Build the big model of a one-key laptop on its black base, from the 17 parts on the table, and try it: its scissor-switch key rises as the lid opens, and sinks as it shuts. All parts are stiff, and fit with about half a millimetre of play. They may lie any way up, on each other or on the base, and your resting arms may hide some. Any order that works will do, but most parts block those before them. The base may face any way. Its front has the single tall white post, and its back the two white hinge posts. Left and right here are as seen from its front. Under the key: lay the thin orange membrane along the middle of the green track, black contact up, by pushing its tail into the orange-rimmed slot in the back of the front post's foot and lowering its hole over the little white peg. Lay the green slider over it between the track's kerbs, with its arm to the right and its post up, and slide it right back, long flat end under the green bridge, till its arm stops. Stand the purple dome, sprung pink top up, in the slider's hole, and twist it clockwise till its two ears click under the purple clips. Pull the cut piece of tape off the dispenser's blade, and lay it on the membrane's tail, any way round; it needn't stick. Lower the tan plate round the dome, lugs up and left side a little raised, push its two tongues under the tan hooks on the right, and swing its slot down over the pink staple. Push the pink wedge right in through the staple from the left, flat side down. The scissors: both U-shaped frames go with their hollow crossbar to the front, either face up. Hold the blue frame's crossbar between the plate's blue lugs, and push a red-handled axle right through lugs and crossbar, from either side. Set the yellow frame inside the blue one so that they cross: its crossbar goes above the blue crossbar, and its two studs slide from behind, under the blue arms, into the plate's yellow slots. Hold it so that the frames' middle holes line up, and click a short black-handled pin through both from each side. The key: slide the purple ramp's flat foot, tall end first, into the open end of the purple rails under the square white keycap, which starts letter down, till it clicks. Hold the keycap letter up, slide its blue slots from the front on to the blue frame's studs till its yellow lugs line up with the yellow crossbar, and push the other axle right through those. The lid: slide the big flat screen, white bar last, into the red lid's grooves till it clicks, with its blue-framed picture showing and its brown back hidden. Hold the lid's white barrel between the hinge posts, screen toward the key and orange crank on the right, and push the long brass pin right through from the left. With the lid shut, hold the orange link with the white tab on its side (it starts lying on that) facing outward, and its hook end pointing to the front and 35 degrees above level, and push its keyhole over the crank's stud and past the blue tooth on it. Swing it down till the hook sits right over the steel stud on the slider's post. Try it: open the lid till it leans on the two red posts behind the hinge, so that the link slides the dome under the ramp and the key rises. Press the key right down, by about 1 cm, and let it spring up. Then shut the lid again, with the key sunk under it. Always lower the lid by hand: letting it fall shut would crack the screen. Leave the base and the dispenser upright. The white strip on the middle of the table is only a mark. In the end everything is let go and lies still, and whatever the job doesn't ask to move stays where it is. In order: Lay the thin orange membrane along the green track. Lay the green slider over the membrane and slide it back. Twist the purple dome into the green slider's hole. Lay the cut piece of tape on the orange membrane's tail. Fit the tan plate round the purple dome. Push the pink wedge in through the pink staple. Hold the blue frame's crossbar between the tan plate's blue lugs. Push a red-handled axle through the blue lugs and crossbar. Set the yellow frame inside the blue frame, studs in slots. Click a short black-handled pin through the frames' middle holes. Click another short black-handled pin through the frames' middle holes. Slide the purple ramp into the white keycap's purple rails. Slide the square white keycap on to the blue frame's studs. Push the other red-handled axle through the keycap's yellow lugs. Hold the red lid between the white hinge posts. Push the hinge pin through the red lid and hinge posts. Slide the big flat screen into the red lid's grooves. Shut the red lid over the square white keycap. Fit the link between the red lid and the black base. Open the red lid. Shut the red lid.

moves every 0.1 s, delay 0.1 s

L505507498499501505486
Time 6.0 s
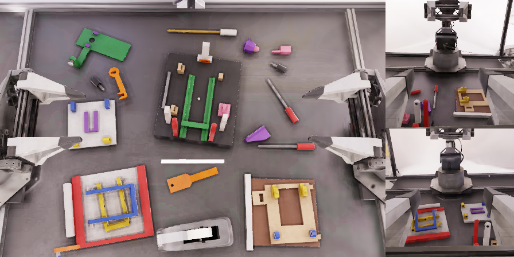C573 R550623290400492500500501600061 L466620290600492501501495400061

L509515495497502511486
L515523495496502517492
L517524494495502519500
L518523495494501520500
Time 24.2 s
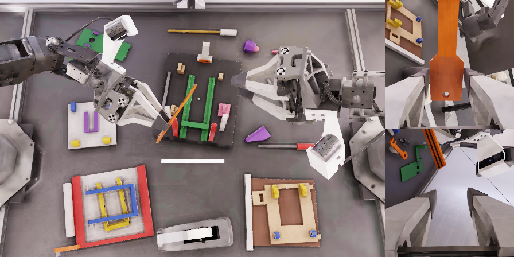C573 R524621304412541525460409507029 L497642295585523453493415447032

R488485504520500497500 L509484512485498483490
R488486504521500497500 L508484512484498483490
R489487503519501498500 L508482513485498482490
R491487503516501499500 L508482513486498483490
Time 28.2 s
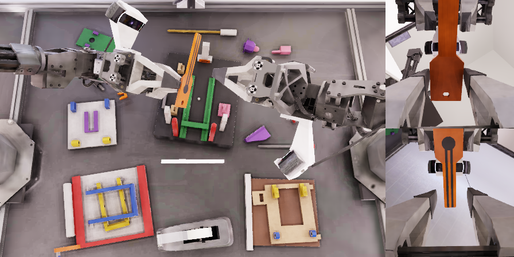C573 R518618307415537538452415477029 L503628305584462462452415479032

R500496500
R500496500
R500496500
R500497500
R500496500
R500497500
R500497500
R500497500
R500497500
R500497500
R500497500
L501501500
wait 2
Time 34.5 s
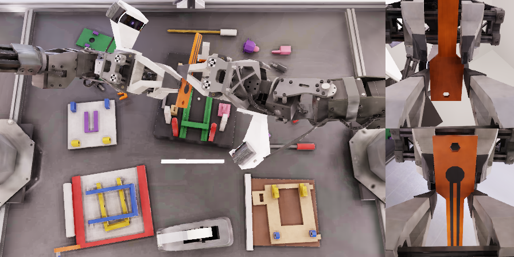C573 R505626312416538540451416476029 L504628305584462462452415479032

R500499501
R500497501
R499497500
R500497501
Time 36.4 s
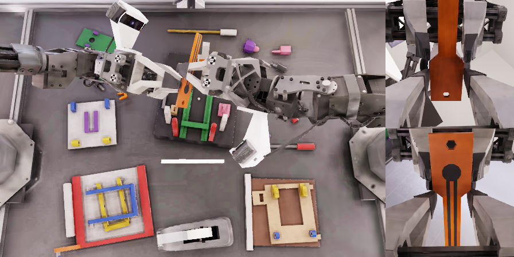C573 R505625312416537539452416477029 L504628305584462462452415479032

R501498499501500500500
R501499499
R501499498
R501499499
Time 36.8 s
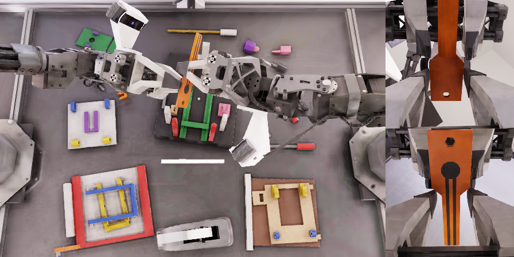C573 R505624313416537540452416476029 L504628305584462462452415479032

R501499497
hold
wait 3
R501499498
hold
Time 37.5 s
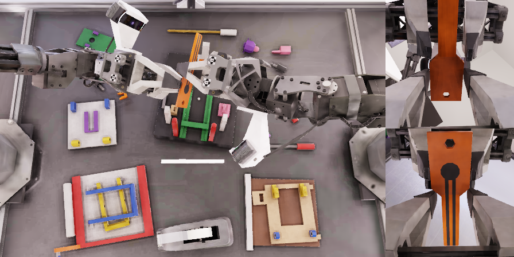C573 R505624312416537540452416476029 L504628305584462462452415479032

hold
hold
hold
hold
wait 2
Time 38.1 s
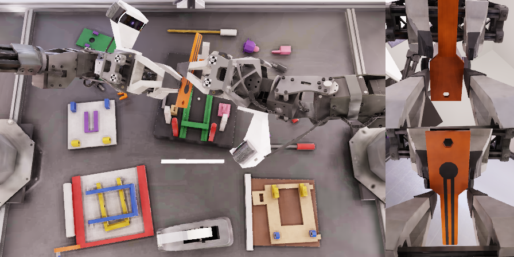C573 R505624312416537540452416476029 L504628305584462462452415479032

hold
R500501500500500499478
R500502500500500499478
R500501501500500500489
R499499500500499500492
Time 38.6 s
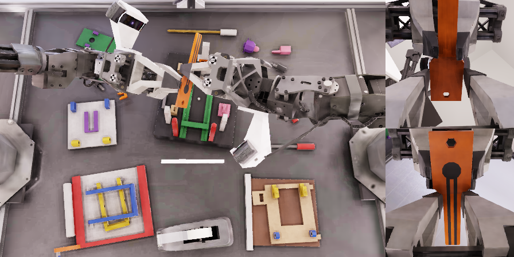C573 R505624312416537540451416477015 L504628305584462462452415479032

R499500500500500500492
R499499500500500500492
hold
hold
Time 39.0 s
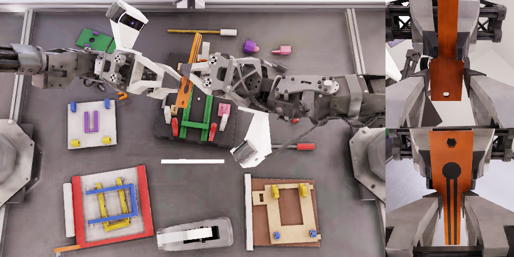C573 R505625312416538540451416477015 L504628305584462462452415479032

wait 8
L500500500500500500514
L500500500500500500509
L500500500500500500506
R500498500
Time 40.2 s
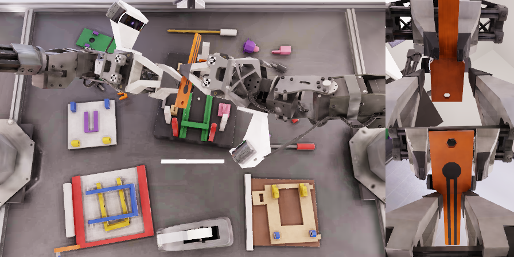C573 R505625312416538540451416477015 L504628305584462462452415479041

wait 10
R508500499 L492504504
R514500498 L484507509
R513509503498501494490 L474514515
R508521508495502489490 L467520518
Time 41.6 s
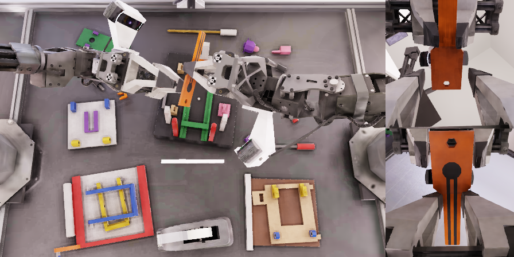C573 R507623312416538540451416476015 L500629307583461460451415480041

R505533514491503486490 L469519516501497505500
R504537518489504485490 L474519513502495509500
R502540518487504484490 L477517511504494514500
R501542517486504483490 L478516511506493517500
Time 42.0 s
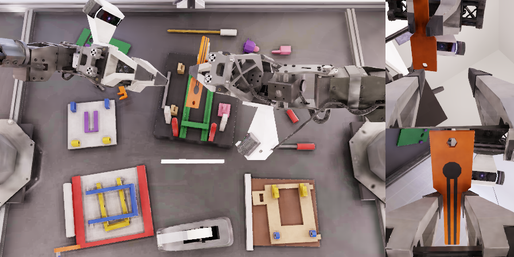C573 R509635317426557536435425484015 L491635312588469463459412476041

R501529511490503488490 L484512509504494513500
R502529511490503488490 L483514509504494514500
R501533512490502486490 L479518510505493517500
R501527510492502489490 L483514510504494513500
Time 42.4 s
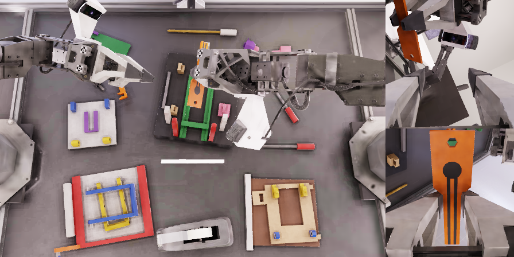C573 R509646320438572530423436493015 L485639315594488468477408468041

R502528513491503489490 L481516511504494513500
R502533513490503486490 L479519511505493516500
R502526510492502489490 L482516510504494513500
R503528513492503488490 L481516511504493514500
